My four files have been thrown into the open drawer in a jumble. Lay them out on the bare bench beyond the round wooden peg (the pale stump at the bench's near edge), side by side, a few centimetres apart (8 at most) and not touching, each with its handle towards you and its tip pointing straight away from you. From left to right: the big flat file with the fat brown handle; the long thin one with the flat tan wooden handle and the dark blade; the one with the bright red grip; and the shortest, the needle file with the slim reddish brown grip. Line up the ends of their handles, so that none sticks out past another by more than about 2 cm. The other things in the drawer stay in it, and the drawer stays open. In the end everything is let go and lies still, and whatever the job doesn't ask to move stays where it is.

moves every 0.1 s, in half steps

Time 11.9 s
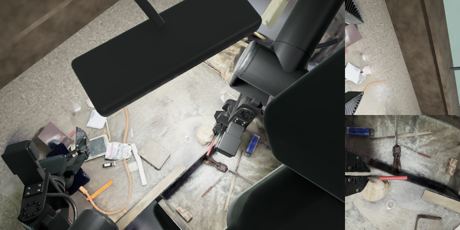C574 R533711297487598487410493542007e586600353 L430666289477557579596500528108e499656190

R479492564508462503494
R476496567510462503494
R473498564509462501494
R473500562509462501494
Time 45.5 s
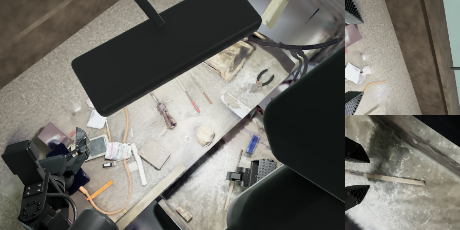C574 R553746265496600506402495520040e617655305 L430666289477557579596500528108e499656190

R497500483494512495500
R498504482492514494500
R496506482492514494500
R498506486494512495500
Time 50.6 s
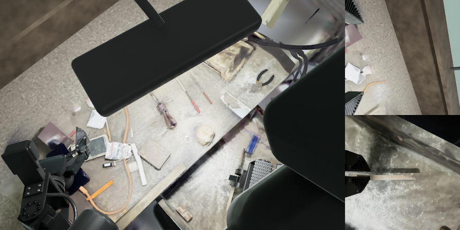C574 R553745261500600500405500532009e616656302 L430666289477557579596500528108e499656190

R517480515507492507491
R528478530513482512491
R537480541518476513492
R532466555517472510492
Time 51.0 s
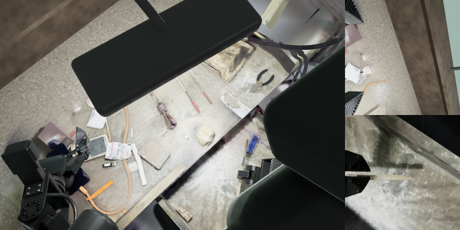C574 R558740268491599509402489518009e623651308 L430666289477557579596500528108e499656190

R519450563517470510492
R488430568511474505492
R470420562501478498492
R440412565497482500492
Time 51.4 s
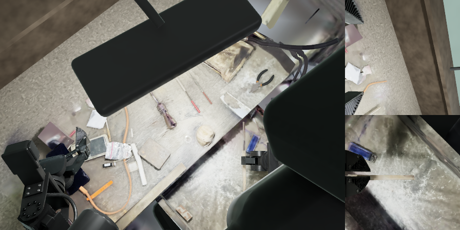C574 R556726279488599511401488500009e625643321 L430666289477557579596500528108e499656190

R434416568496484499492
R432436564497486500492
R435456562499488502491e478468544
R443466558498486499491
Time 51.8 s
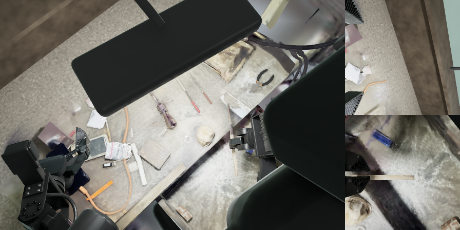C574 R545715289490599505401491489009e621635332 L430666289477557579596500528108e499656190

R461476541500492500491
R456486544502492501491
R456496544498486499491
R439490564500486503491
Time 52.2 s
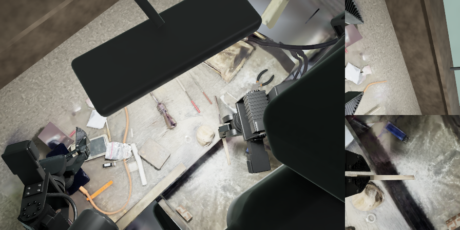C574 R538713297491600503402492481009e617630338 L430666289477557579596500528108e499656190

R458492544502492501491
R456494544502492501491
R453496545498486499491
R440492563500486500491
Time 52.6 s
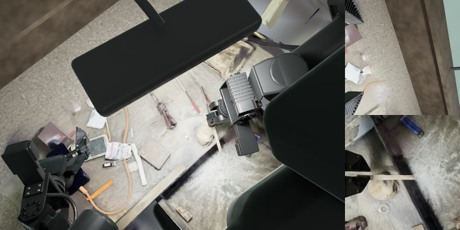C574 R529713306492600501404492473009e611626342 L430666289477557579596500528108e499656190

R457492543500492500491
R456492540501494498491
R451492541498488496491
R437488556498488499491
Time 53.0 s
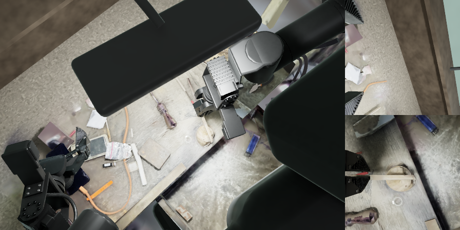C574 R521712313495600498406494466009e604623345 L430666289477557579596500528108e499656190

R457490543500494500491e471494506
R457498538501492498491
R450508538500486497491
R443506545501486498491
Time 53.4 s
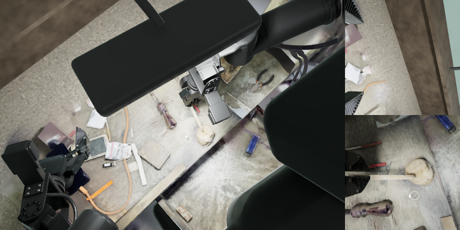C574 R512712321496600498409496458009e595622346 L430666289477557579596500528108e499656190

R447516546502488497491
R453526538502488497491
R466522527504490498491
R474522518503492500491
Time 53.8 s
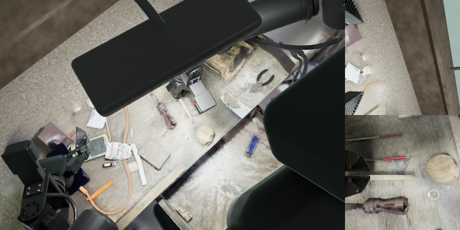C574 R504716328498600499413498451009e584621345 L430666289477557579596500528108e499656190

R479524512501494498491
R483522513501494498491
R486516509
R491514509
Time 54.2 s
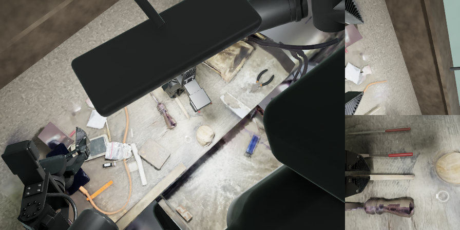C574 R501721330499600500414499449009e579621344 L430666289477557579596500528108e499656190

R493514503501498498491
R496516499
R496516499
R497516500
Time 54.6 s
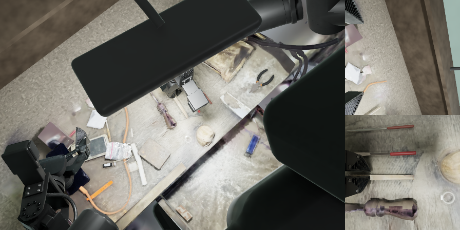C574 R501723331500600501415500448009e577622343 L430666289477557579596500528108e499656190

R497514498500498500491
R498508496
R500502497
hold
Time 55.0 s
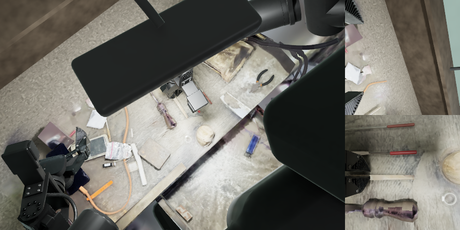C574 R500725331500600501415500447009e576622342 L430666289477557579596500528108e499656190

hold
R498500499500500500522
R498500499500500500522
R498488499500500500518
